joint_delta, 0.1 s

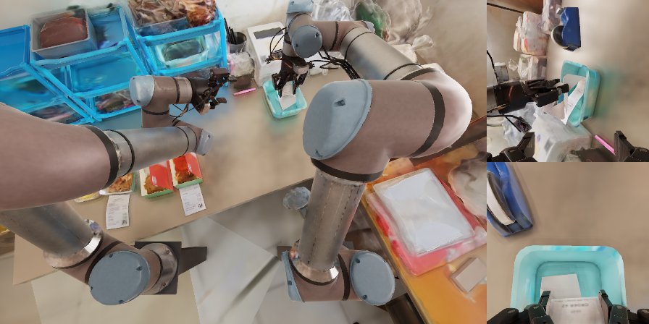R joints 91 -53 73 -98 -93 -14, 664 -177 99, -21 -6 -98, -28 96 0, 56. L joints 67 -68 122 -199 -120 -70, 586 54 203, 46 -74 -49, -26 41 -87, 87. Camera 81 16 777, 37 -1 -93, 0 -100 2

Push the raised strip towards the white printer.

R498517491579478504461 L500500500500500500501
